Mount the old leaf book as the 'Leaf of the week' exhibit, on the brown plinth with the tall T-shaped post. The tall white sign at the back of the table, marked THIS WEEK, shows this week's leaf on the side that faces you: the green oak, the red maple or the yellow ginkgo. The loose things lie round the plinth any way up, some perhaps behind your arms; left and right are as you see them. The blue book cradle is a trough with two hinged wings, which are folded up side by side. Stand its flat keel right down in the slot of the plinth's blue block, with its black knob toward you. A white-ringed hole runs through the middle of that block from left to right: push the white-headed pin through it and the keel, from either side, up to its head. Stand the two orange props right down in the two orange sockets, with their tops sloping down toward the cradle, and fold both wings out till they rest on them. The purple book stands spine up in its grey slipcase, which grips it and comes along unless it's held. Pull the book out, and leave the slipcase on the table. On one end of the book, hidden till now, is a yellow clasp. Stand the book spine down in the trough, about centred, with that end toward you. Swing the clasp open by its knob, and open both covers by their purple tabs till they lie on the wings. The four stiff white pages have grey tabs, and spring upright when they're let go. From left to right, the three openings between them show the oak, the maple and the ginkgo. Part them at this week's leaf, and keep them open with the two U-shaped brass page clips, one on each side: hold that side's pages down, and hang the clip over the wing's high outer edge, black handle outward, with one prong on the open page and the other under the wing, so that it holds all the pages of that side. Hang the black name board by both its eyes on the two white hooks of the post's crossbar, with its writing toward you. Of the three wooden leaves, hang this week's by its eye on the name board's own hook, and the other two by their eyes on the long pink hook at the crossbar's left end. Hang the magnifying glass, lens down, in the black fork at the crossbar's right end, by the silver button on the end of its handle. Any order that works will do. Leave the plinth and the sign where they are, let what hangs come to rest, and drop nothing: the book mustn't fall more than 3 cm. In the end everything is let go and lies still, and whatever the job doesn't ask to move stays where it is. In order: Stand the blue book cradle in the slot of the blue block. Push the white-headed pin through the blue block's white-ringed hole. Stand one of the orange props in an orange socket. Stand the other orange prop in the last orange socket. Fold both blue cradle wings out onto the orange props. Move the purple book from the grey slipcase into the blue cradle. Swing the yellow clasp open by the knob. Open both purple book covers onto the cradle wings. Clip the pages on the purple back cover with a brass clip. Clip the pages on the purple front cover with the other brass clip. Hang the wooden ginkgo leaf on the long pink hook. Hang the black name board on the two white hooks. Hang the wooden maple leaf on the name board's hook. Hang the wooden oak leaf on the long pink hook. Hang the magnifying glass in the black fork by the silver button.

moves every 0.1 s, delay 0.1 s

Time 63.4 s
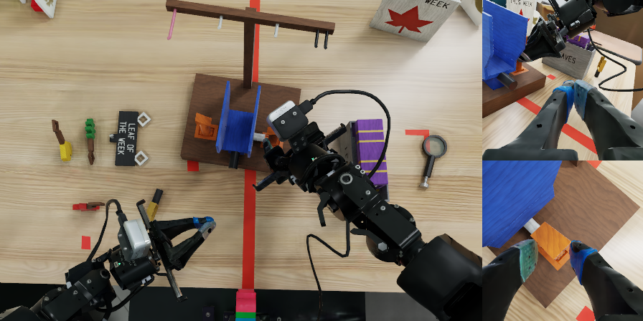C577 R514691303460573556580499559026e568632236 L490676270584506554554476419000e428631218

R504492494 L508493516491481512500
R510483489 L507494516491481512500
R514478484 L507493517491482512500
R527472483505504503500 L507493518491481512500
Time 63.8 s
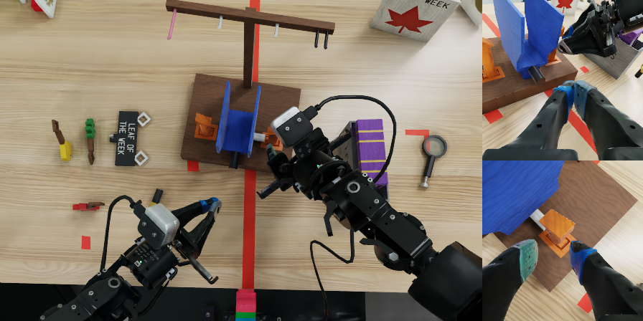C577 R517686298460573555580499560026e574629231 L491676278562531572578482441000e427630212

R537470483510508505500 L509492518491481511500
R547471482511510505500 L509493518491481512500
R547471481511510506500 L509492519492482513500
R547473482511510504500 L509490519494484511500
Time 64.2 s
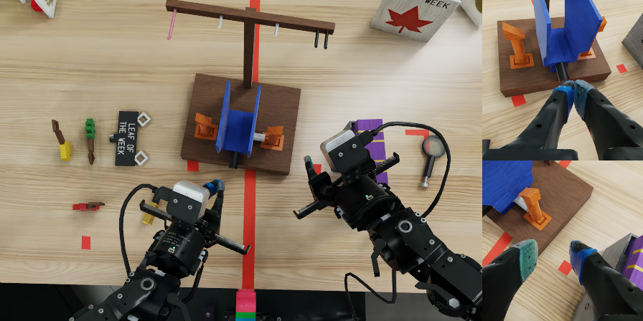C577 R534675291463560570588498548026e585619220 L492675284530553579595493469000e434635213

R543476483511510504500 L509491517494485510500e538520508
R529483488507507503500e511475484 L507493513496489508500e536516499
R519490492504504501500 L503495510498492504500
R508493497502502501500 L498500504499496503500
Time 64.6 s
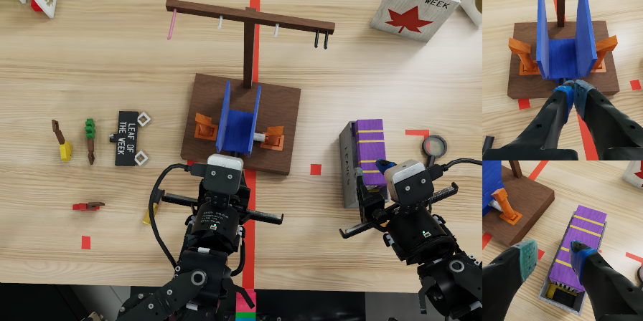C577 R547668286468550580592497538026e591609213 L496672289513561578599501483000e445641216

R503497499 L498499502e506502496
R500497501 L499497502e505501496
R501497502
R501498502
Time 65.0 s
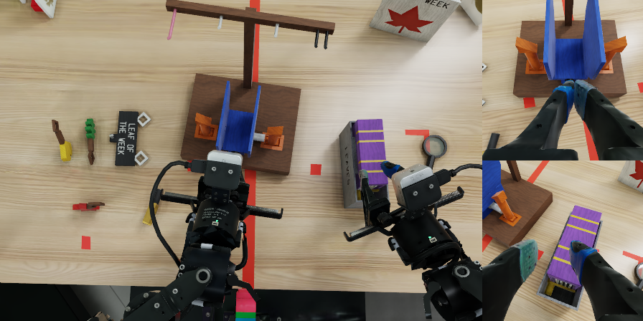C577 R548667286469550581593497538026e592608212 L495672289510561579599502485000e447642215

R501498501
hold
hold
hold
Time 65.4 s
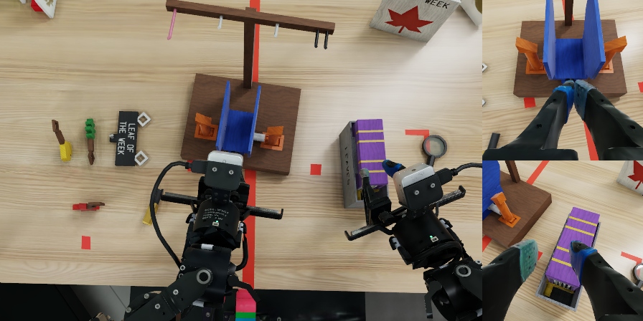C577 R548667286469550581593497538026e592607212 L495672290510560579599503485000e447642215

hold
L501503507
L503506514
L503507518e518505502
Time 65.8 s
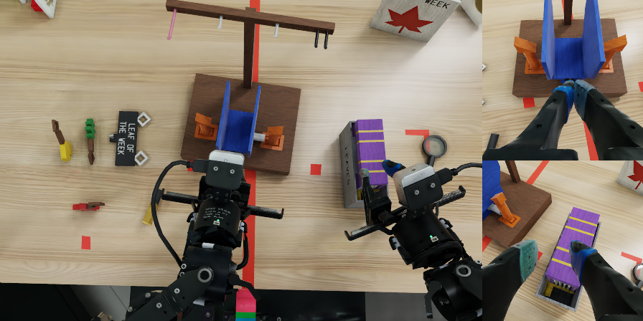C577 R548667286469550581593497538026e592607212 L496673291510560579599504485000e449643215

L503506520e521505500
L500505515
L499506509
L500502505
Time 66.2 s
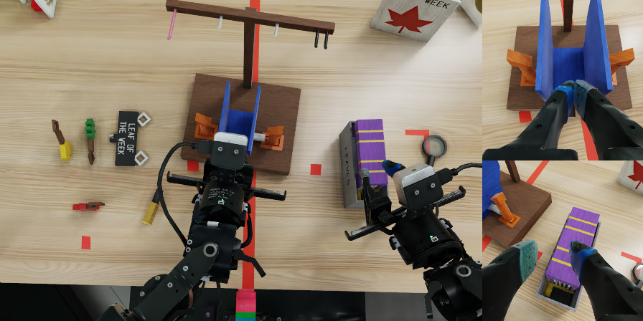C577 R548667286469550581593497538026e592607212 L497676297510561579599503485000e454644216

L500500503e506501498
L501499502e505501497
hold
hold
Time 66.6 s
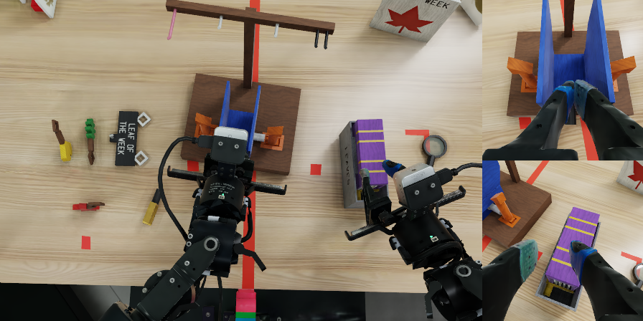C577 R548667286469550581593497538026e592607212 L497675298510560579599503485000e456644216

hold
L499501500500500500540
L500501500500500500540
L500501500500500500540
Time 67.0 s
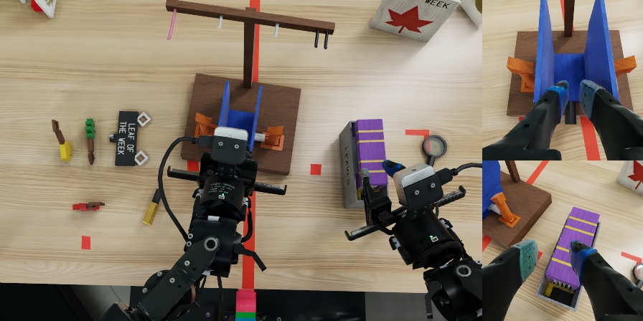C577 R548667286469550581593497538026e592607212 L497675298510560579599503485030e456644216

L500501500500500500540e507500494
L500500500500500499540e508501493
L500501499500499499535
L499501500500500500519
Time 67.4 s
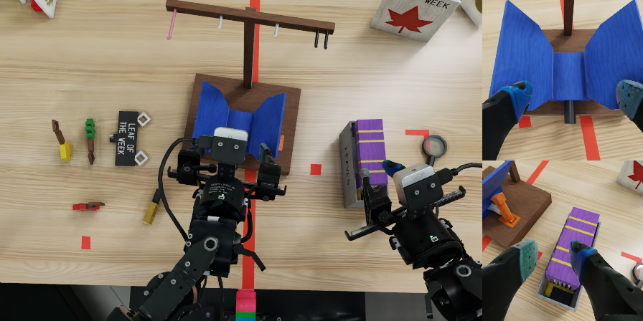C577 R548667286469550581593497538026e592607212 L497675298511560579599502485088e457644215

L500501500500500500506
L500503500
L500505500
L501508500
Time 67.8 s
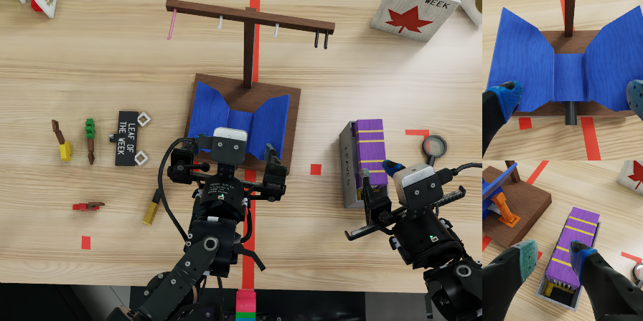C577 R548667286469550581593497538026e592607212 L497676299510559580599503485093e457644215

L501510501
L501511501
L501512500
L502510499
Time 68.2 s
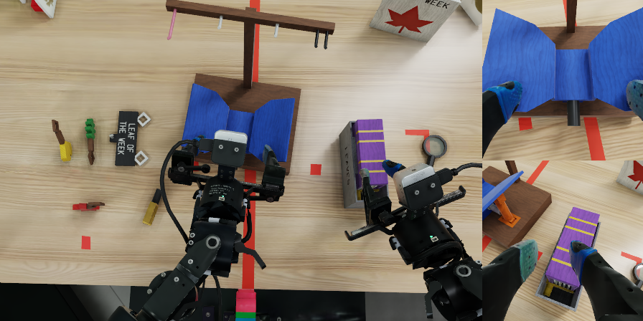C577 R548667286469550581593497538026e592607212 L497680299509559580599504485093e458644215

L501509499
L501508498
L501508497496500499500
L501507497496500499500
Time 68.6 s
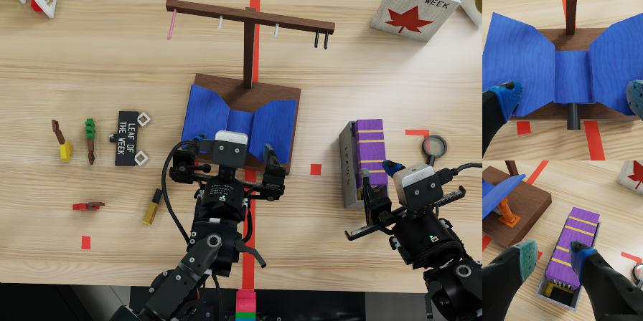C577 R548667286469550581593497538026e592607212 L497680300509557581599504485093e459644215

L501507496496500499500
L501507496497500499500
L501507497497500499500
L500506498
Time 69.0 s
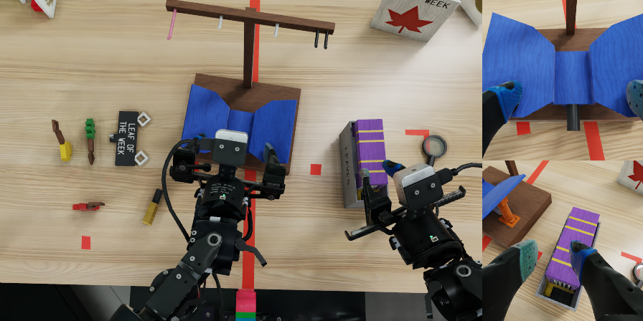C577 R548667286469550581593497538026e592607212 L497680300510558581599504486093e459644215

L500505497
L500505497
L500505497
L500505497
L500505497
L500505497
L500505497
L500505497
L500505497
R500502502496501499535 L499499493498500500460
